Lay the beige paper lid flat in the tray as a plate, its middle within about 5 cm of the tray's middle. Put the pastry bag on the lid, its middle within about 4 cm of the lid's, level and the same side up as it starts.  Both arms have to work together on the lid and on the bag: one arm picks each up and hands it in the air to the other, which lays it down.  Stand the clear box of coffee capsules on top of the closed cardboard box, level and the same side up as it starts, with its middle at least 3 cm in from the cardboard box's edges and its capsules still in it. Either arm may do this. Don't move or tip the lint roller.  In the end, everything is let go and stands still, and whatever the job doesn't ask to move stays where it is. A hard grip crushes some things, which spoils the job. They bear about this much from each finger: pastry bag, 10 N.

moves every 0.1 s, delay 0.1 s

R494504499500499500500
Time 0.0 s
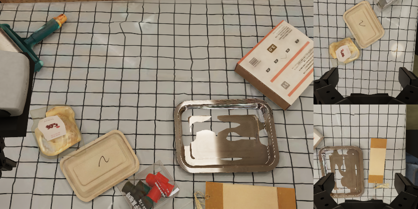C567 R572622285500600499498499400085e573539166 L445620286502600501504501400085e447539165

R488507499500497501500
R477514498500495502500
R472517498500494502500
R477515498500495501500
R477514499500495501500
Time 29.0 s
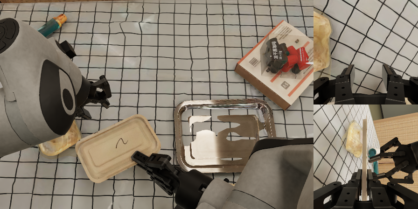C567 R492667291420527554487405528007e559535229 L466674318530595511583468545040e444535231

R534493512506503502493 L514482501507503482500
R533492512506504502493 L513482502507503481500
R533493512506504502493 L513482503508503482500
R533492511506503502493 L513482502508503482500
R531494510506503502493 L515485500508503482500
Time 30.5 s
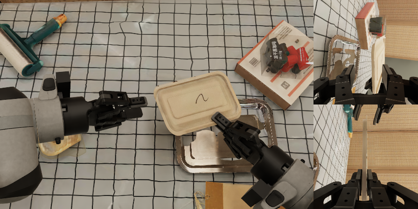C567 R532662311430503571499400504007e574540242 L493663314595520525518402510040e425545242

R519500506504502501493 L516497500508502484500
R515501504503502501493 L518497502506501488500
R510501502e512505506 L519497504504501492500
R504499499e509502501 L521497507503500497500
R503499499 L519496508
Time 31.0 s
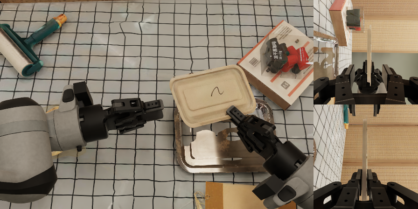C567 R538661314432499573501400500007e578543246 L504662314597499523498400502040e416555252

R501500498 L514498507
R499500498 L510497506
R501500498 L508498506
R501500498 L508498506
R501500498 L507498505
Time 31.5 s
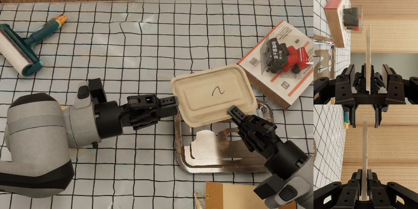C567 R538661314432500573501400500007e579542245 L510662316597499523499400502040e418556254

L506498506
L505498505
L506498505
L504498505
L502497505502499500460
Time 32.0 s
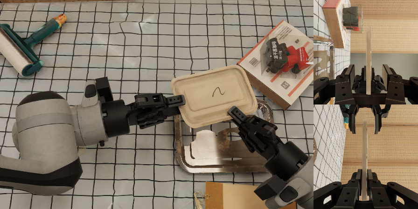C567 R539661313432500573501400500007e579542245 L513662317597499523499400502040e419557256

L499497504502499500460
L499498503501499500463
L499498503501499500472
L499497503501499500481
L499497502501500500490
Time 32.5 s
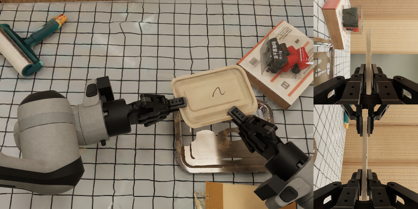C567 R539661313432499573501400500007e579542245 L513662317597499523499400501007e419557256

L499498502501500500493
L499499501500500500493
L499499501500500500493
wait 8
R500501500500500500538
R500501500500500500538
R500501500501500500535
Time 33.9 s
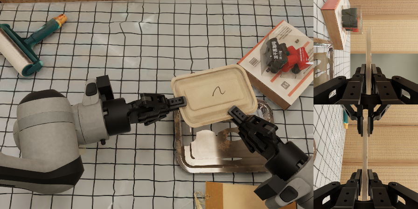C567 R539662313432500573501400501019e579542245 L512661318597499524499400500007e419556256

R500499501501500500526 L503501496
R500499501500500501517 L503501497
R500499501500500500508
hold
hold
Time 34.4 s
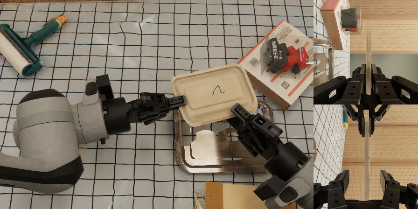C567 R539661313432499573501400500045e579543246 L513662318597499523499400500007e419556256

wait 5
R504500495500500500510
R508500491500500500510
R517500481500500500507
R523499475
R516499482
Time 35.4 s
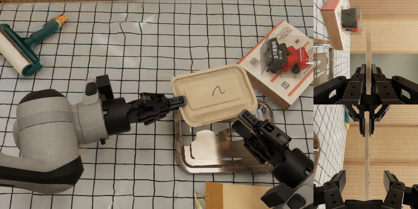C567 R543662308432500573501400500055e581542244 L513662318597499523499400500007e420556255

R515498483 L503498499500501502493
R516499480 L506495498500502504493
R516499482 L505494498499501504493
R512498488 L509489496498503507493
R504499493 L513485493498505512493
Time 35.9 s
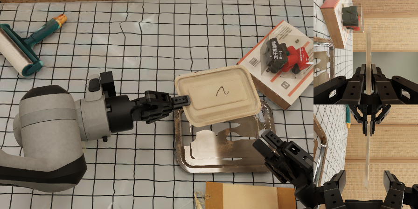C567 R552661299432499573501400500055e587542242 L515660317598504521504400501007e424552253

R504500495 L521485491498507516493
R504500497 L523489490498507518493
L521509490497506517493
L518521491497507517493
L517529493498506514493
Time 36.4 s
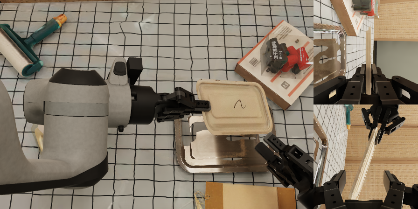C567 R553661298431499573501400500055e588542241 L526659311593537508536407502007e440542243

L514527496498505511493
L509521497499503507493
L504516500499502504493
L503514501499501502493
L502515500499501502493
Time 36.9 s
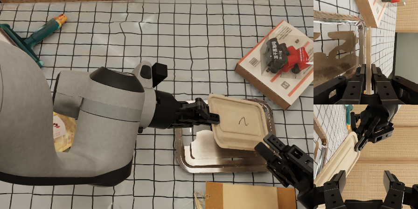C567 R553661298431499573501400500055e588542242 L531670310588548502548412502007e442545249

L502509501
L501506501
L500506501
L500508501
L500508501
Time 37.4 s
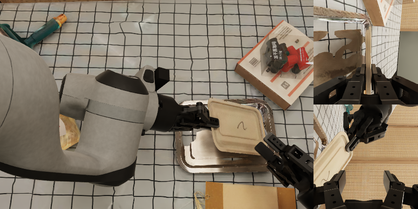C567 R553661298432499573501400500055e588542242 L531674310587549501549413502007e442548253

L501505501
L501505501
L501505502
L500505501
L500502501
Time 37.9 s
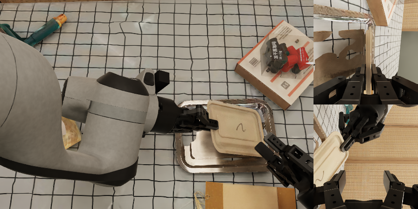C567 R553661298432499573501400500055e588542242 L531677309587549501549413502007e441549255

hold
hold
hold
L499502501500500502523
L498506501500500504523
L495512500500500509522
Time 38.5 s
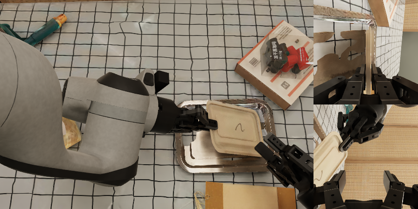C567 R553661298432499573501400500055e588542242 L530678310586551502551414502016e442550255

L493516500500500511514
L493518500500500513505
L494518500499500512500
L494516501499500511500
L495513501499501509500
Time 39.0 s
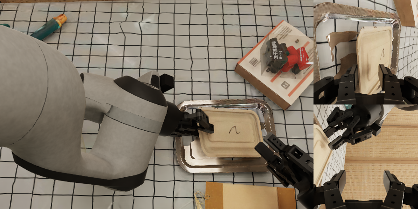C567 R553661298432499573501400500055e588542242 L527686309574567502567426502030e446550256

L491507501500500506500
L489503501500500503500
L486497500
L486493499
L485483499
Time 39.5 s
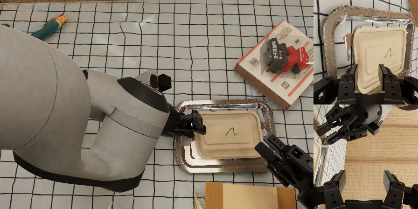C567 R553661298432499573501400500055e588542242 L522687310569572501572431502030e448548253

L485477499
L485470499
L485469497
L489477497
L492485498
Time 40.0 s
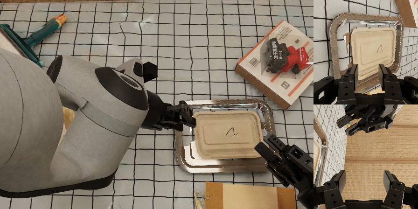C567 R553661298432499573501400500055e588542242 L515673310569572502572431502030e449540242

L497496499
L498499500
hold
hold
hold
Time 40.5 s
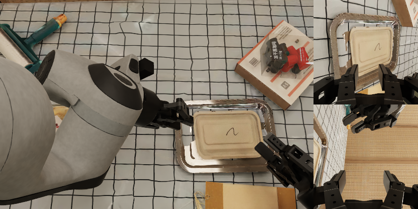C567 R553661298432499573501400500055e588542242 L514672309569572501572431502030e449538238

hold
hold
hold
R497498501501498499530 L497499499500500500540
R493496501502496497530 L494497499500499500540
R484493503505492493527 L486494499500498499537
